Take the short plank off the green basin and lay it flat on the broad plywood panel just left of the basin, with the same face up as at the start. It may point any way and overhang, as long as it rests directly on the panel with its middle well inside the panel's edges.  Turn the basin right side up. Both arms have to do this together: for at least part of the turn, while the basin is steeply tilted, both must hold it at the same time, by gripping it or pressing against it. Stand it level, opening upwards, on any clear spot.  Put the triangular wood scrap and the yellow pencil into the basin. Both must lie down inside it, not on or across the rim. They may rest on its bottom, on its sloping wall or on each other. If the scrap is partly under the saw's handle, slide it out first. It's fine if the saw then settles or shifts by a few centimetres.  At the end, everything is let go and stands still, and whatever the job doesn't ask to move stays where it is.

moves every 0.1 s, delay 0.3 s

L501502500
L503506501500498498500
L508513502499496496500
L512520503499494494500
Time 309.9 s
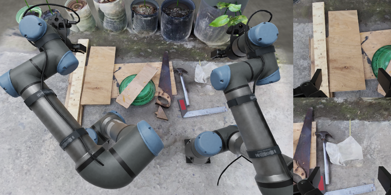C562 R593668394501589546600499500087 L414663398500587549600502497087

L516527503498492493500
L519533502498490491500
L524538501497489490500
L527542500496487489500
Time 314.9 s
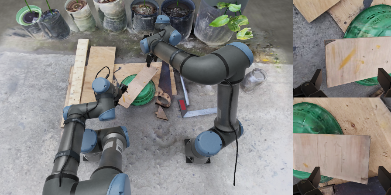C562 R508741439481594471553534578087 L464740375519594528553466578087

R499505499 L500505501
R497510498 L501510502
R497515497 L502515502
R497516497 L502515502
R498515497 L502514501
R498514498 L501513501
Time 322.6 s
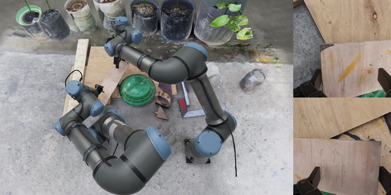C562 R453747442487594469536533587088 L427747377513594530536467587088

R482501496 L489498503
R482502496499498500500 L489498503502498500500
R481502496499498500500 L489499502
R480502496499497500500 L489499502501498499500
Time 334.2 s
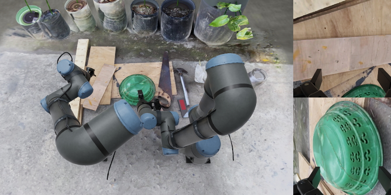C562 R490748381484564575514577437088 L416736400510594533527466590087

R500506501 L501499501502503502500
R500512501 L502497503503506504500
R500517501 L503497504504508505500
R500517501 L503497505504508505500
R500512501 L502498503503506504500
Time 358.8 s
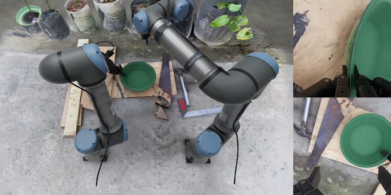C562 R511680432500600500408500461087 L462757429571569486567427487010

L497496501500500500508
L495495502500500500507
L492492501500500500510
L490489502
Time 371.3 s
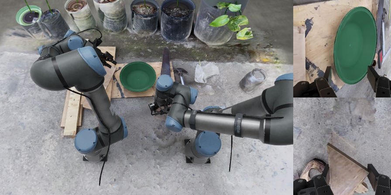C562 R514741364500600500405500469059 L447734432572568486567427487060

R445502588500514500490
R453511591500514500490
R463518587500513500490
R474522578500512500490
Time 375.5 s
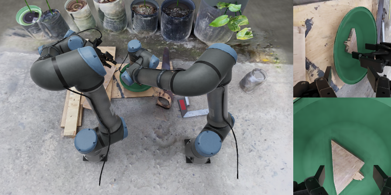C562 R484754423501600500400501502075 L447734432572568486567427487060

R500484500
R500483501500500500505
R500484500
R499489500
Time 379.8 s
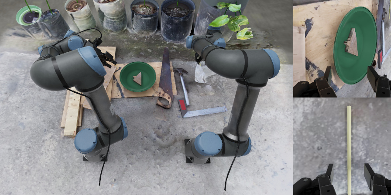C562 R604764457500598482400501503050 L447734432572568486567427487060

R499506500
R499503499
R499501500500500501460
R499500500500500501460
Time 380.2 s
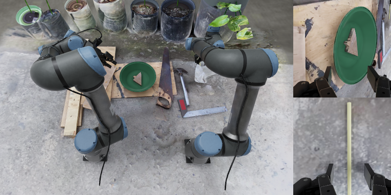C562 R604767457500598482400501503050 L447734432572568486567427487060

R499500500501500500460
R500500500501500500466
R500500500500500500481
R500498500500500500491
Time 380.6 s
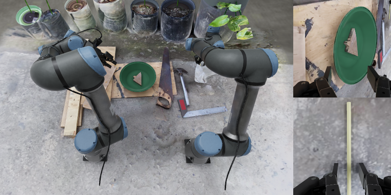C562 R604767457499598482400500503019 L447734432572568486567427487060

R500499500500500500495
R500501499500500500495
R499499501500500500495
hold
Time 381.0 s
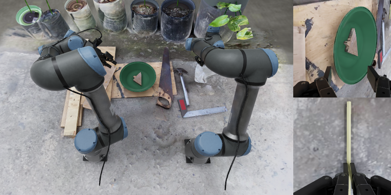C562 R604767457500598482400500503005 L447734432572568486567427487060

hold
hold
hold
R500495500
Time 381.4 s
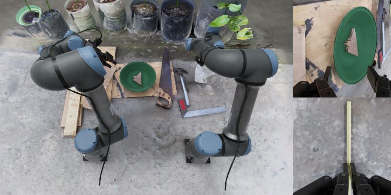C562 R604767457500598482400500503005 L447734432572568486567427487060

R500490500
R500485500
R500484500
R500484500
R500485501
R500485501
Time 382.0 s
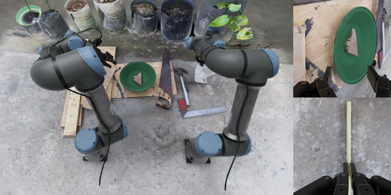C562 R604763457500598482400500503005 L447734432572568486567427487060

R500484501
R500484500
R500484500
R500485500
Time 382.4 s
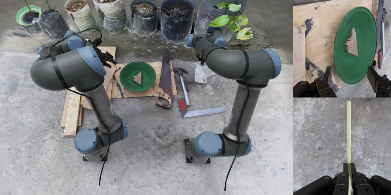C562 R604758457500598482400500503005 L447734432572568486567427487060

R500485501
R500485501
R500484500
R500484500
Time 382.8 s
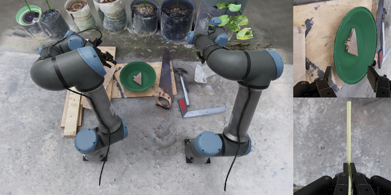C562 R604753457500598482400500503005 L447734432572568486567427487060

R500484500
R500490501
R500495500
hold
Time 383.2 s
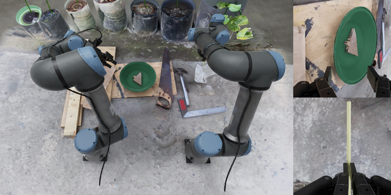C562 R604747457500598482400500503005 L447734432572568486567427487060

hold
R492500501500499500495
R468500504500494500495
R433500507500488500495
R398500505500482500495
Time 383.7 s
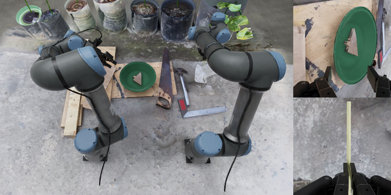C562 R604746457500598482400500503005 L447734432572568486567427487060

R373500498500479500495
R356500487500476500495
R348500473500474500495
R402500478500483500495
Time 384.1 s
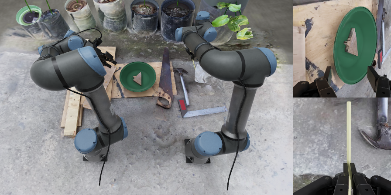C562 R571746459503598483401500483005 L447734432572568486567427487060

R405500470500483500495
R399499459500481501495
R370499440500475501495
R394499441500479500495
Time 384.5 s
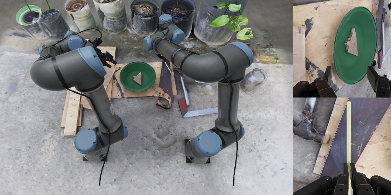C562 R530746452508598484408500460005 L447734432572568486567427487060

R421500450500484500495
R452500467500490500495
R480501486500496500495
R495500496
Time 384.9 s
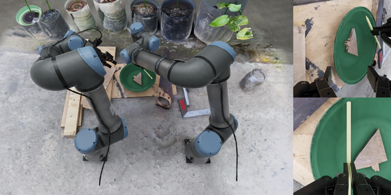C562 R485746431511598487424500434005 L447734432572568486567427487060

hold
hold
hold
R500506500
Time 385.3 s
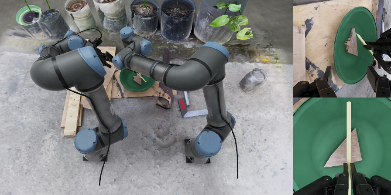C562 R482746428512598487426500433005 L447734432572568486567427487060

R500512500
R500517500
R500517500
R501517500
R501517500
R501516500
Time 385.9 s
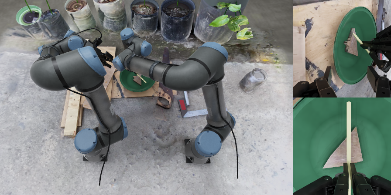C562 R482750429512598487426500433005 L447734432572568486567427487060

R501516500
R501514499
R501514499
R501508500
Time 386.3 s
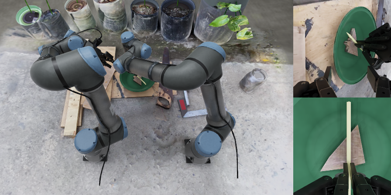C562 R482755429512598487426500433005 L447734432572568486567427487060

R501505500
R501502500
R501502500
R501502500500500500525
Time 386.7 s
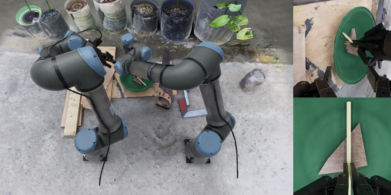C562 R482758429512598487426500433005 L447734432572568486567427487060

R500501500500500500525
R500500500500500500525
R500499500500500500514
R500494500
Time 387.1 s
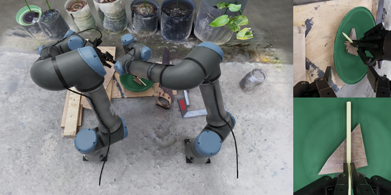C562 R482758429512598487426500433015 L447734432572568486567427487060

R500489500
R500484500
R499482500
R499482500
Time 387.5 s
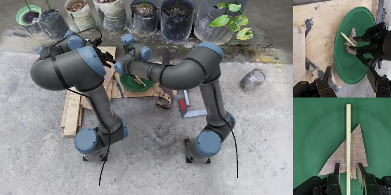C562 R482757428512598487426500433029 L447734432572568486567427487060

R499482501
R499483501500500500510
R499483500500500500510
R500482500500500500518
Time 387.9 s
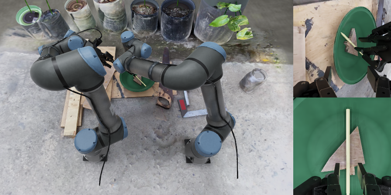C562 R482752428512598487426500433029 L447734432572568486567427487060

R500482500501500501509
R499482501501500501516
R499483500500500501509
R500483500500500500515
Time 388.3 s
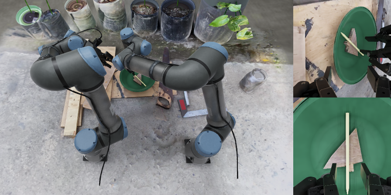C562 R482746428512598487426500433047 L447734432572568486567427487060

R500482500500500500508
R500482500501500500515
R499482500500500500509
R499482500500500501516
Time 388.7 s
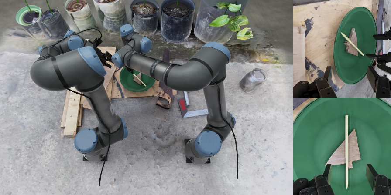C562 R483740429512598487426500433063 L447734432572568486567427487060

R498482500500500501508
R499482500501500501515
R499482500501500500508
R500488500500500500508
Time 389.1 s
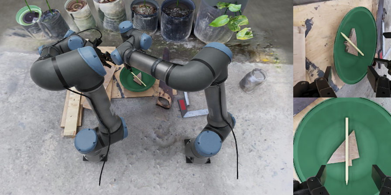C562 R482735429512598487426500433079 L447734432572568486567427487060

R499494500
R499498500
hold
hold
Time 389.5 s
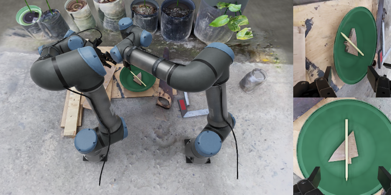C562 R482731429512598487426500433087 L447734432572568486567427487060

hold
hold
hold
hold
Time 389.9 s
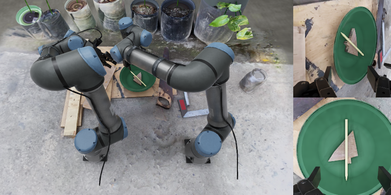C562 R482731429512598487426500433087 L447734432572568486567427487060

hold
hold
hold
hold
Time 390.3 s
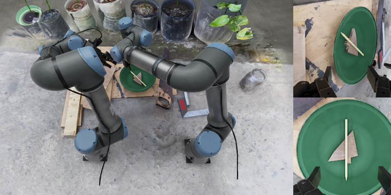C562 R482731429512598487426500433087 L447734432572568486567427487060

hold
hold
hold
hold
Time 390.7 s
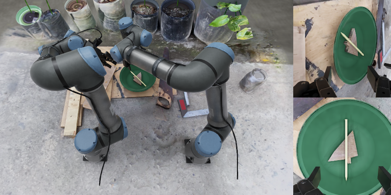C562 R482731429512598487426500433087 L447734432572568486567427487060

done
